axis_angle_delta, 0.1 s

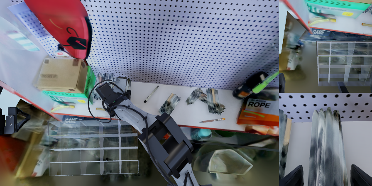R 479 43 53, 74 -11 -67, -15 -99 0, 58. L 266 358 297, 45 -1 -89, 0 -100 1, 98. Camera 108 -30 706, 48 -2 -88, -5 -100 0

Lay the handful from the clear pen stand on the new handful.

right position: -0.3 -0.2 -1.6; rotation: -0.56 0.82 0.11 1.2; gripper: 5.9
left position: 0.0 0.0 0.0; rotation: 0.20 -0.96 -0.22 0.1
